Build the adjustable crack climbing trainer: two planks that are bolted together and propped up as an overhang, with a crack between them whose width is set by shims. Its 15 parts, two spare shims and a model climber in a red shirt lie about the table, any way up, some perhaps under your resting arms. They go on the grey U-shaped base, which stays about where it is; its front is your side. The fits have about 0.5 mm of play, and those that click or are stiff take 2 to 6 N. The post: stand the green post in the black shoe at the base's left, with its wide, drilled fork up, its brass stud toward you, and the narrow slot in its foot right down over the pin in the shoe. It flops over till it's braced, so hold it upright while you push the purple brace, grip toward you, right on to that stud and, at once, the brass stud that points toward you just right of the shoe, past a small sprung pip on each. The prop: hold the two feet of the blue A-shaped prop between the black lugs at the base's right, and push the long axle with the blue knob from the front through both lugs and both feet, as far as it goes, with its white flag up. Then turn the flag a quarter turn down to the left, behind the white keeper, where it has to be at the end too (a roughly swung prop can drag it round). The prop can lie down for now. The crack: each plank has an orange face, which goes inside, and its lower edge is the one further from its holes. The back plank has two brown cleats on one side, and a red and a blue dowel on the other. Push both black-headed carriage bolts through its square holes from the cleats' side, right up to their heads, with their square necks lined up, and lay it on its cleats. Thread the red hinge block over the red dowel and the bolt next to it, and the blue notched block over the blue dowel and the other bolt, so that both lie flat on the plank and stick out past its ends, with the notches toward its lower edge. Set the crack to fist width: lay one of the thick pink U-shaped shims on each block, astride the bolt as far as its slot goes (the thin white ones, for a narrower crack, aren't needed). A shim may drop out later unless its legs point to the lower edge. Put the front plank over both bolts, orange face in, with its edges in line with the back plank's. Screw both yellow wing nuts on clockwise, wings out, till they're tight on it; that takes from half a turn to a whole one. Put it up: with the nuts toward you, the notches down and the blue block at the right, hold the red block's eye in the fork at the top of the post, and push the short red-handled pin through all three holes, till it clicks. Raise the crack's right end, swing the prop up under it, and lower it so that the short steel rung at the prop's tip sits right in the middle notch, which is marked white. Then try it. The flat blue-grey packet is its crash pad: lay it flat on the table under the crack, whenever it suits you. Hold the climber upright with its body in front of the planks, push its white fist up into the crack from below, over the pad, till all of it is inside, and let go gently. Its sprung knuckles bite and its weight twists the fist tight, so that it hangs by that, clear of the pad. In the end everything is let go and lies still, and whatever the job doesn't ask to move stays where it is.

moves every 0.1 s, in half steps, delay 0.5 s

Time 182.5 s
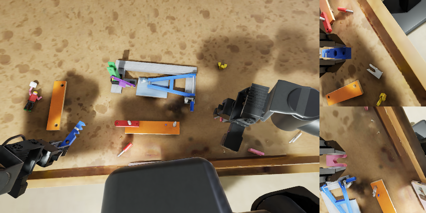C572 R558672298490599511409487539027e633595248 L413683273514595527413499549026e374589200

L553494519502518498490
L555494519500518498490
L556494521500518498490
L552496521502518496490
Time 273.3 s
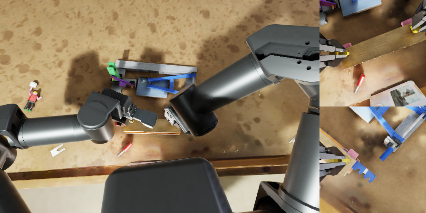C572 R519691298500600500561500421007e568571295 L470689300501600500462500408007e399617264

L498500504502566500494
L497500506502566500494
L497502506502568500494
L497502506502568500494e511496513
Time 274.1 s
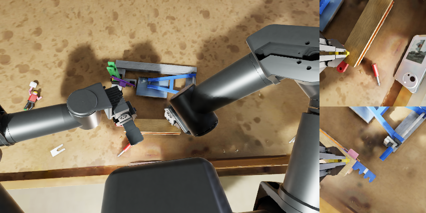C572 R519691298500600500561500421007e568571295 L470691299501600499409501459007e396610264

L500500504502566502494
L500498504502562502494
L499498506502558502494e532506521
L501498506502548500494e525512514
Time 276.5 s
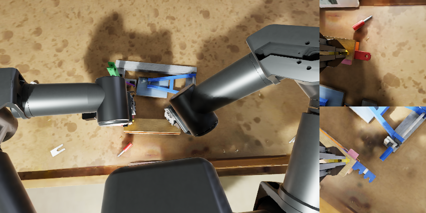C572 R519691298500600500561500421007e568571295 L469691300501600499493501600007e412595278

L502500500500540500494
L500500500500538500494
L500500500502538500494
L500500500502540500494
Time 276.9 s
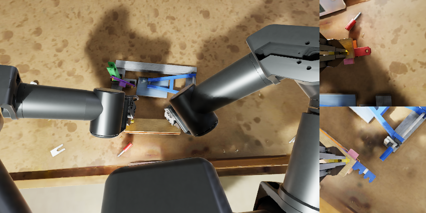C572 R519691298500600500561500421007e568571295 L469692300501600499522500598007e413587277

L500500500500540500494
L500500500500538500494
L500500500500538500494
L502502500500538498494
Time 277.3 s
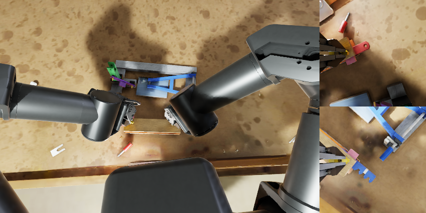C572 R519691298500600500561500421007e568571295 L469692300501600500548500588007e413581276

L502502500500538498494
L500500500500538500494e526470502
L500500500500538500494e536464505
L500498500502540500494
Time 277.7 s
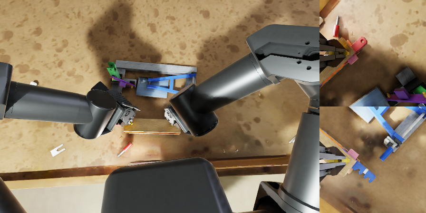C572 R519691298500600500561500421007e568571295 L469692300500600500572500570007e414577276

L500498500500540500494
L502500500500538500494e536474505
L502504502500538500494e546472506
L500502502502524500494
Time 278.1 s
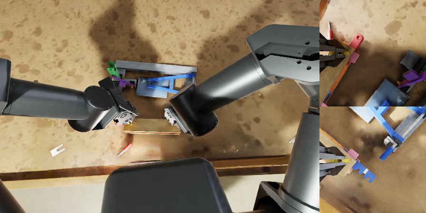C572 R519691298500600500561500421007e568571295 L469692300501600500588499547007e416573276

L500500500500506500494
L500498500
hold
hold
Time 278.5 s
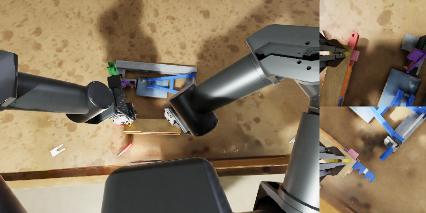C572 R519691298500600500561500421007e568571295 L469692300501600499598499520007e421569276

L500500500
hold
hold
hold
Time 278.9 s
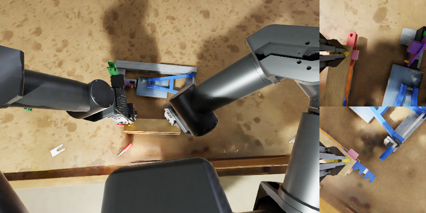C572 R519691298500600500561500421007e568571295 L469692300501600500599499514007e424567277

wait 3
L500502500500500500540
L500504500500500500540
L502504498502500500539
L502504498502500500520e524490504
L502502496500474500508e516492501
L498500500500450502500
L500500498500428500500
L504500496500414500500
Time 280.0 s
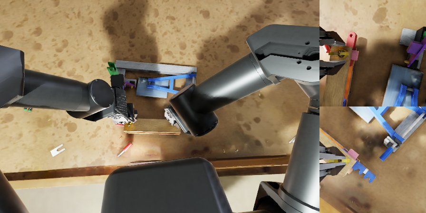C572 R519691298500600500561500421007e568571295 L469692300500600500599500514040e424567277

L506500495498404500500
L508500497500398498500e469554507
L508500497500396498500e469568509
L511502493498394496500
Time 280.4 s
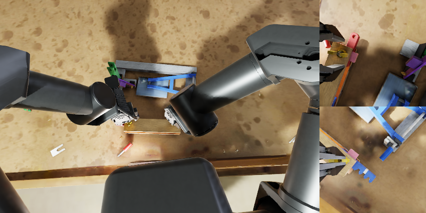C572 R519691298500600500561500421007e568571295 L469693300500600500592500540053e425567277

L512502499500402496500
L510502499500410498500
L508502499498430498500
L506502503498444498500
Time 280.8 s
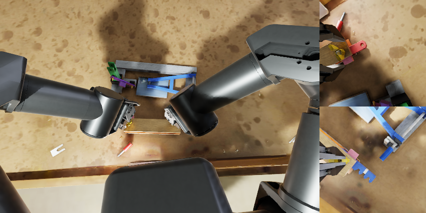C572 R519691298500600500561500421007e568571295 L468693300498600500540500592053e421574278

L500500502500446500500
L500500502500444500500
L498502502500432500500
L496504502500420500500
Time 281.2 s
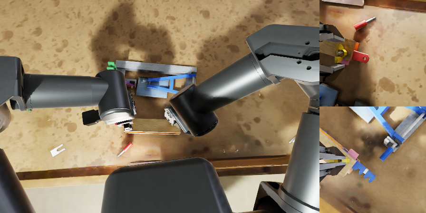C572 R519691298500600500561500421007e568571295 L469693300499600500471500596053e417587279

L492504501500406500500e444532471
L492504497500396500500e433544460
L497504492498416498500
L501502490498440498500
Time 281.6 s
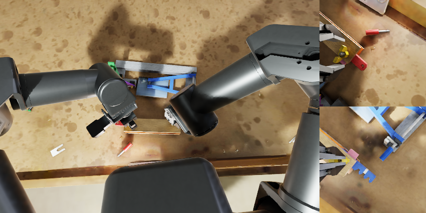C572 R519691298500600500561500421007e568571295 L470692300500600500429500570053e413591278

L502500496498458498500
L503500494498470498500
L502500496500486500460
L502498496500498500460
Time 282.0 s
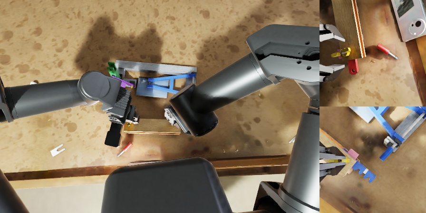C572 R519691298500600500561500421007e568571295 L469693300499600500400499509053e404596273

L502498500500500500460
L502498500500500498477
L502498500500500498491e496508496
L502498500500500500493
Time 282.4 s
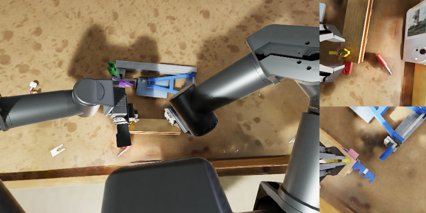C572 R519691298500600500561500421007e568571295 L469693300500600500401500486042e401598270

L502498498500500500493
L502498500500500500493
hold
hold
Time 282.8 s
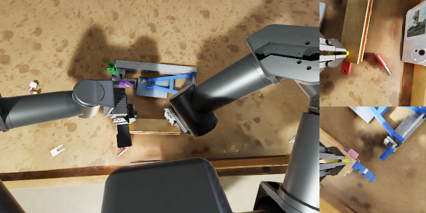C572 R519691298500600500561500421007e568571295 L469693300500600500401500486008e400599270

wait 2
L502498500500516498493
L502502500500532498493
L500506500500538500493
L500508498500540502493
L500508498500538502493
L498506498498538500493
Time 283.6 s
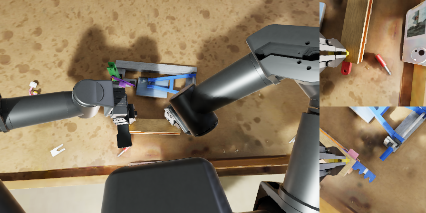C572 R519691298500600500561500421007e568571295 L469693300500600500400500490008e401599270

L498502496498538500493
L498500496498538502493e515502511
L500500500500500500493
L500500500500500500493
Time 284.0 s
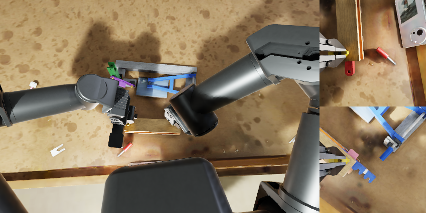C572 R519691298500600500561500421007e568571295 L470693300500600501401500515008e404598272

L498500500500508500493
hold
hold
hold
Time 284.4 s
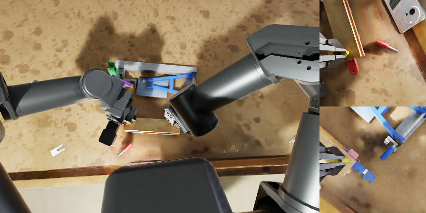C572 R519691298500600500561500421007e568571295 L470693301500600501406500535008e407597275

L498500498500518500493
L498504498500534500493
L500500500500500500493
L500500500500500500492
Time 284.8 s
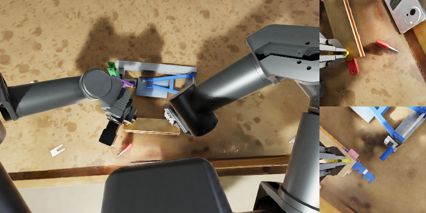C572 R519691298500600500561500421007e568571295 L469693301500600501407500537008e407597274

L498504498500508498493
L500500500
hold
L500500498500496500493
L500502498500492500493
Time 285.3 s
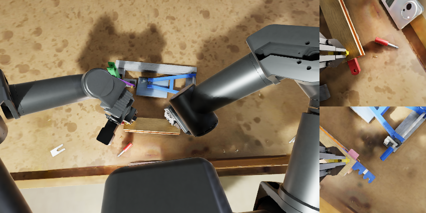C572 R519691298500600500561500421007e568571295 L470693301501600501411500546008e408597275

L500502500500490500493
L500502502500490500493
L502502502500494500493
L502500502
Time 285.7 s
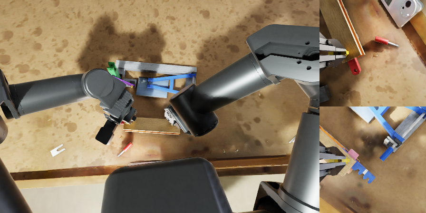C572 R519691298500600500561500421007e568571295 L470693302501600502412500547008e408597275

L500500500
L500502500
L502502502
R500502500500504500493
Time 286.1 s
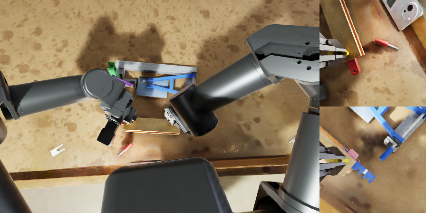C572 R519691298500600500561500421007e568571295 L470693301500600501409500542008e407597275

R500504500500512500493
R498504500500516500493
R498502498500536500493e515536509
R500500498500554500493e519546512
R498502498498548502493
R496502500498540502493
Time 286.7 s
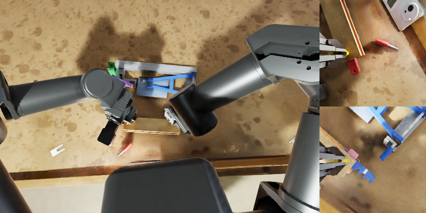C572 R519691298500600500559500419007e568571295 L470693301500600501409500542008e407597275

R498502500500534500493
R498504500500530500493
R498504500498528500493
R500502498498526500493
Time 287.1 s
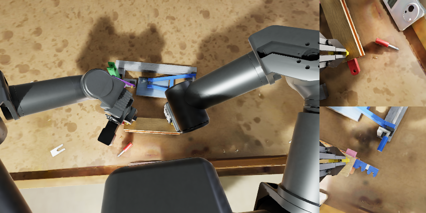C572 R519691298501600501534500406007e570577296 L470693301501600501409500542008e407597275

R500502498500524502493
R500502498500524502493
R500502500500526500493
R500502500500526500493
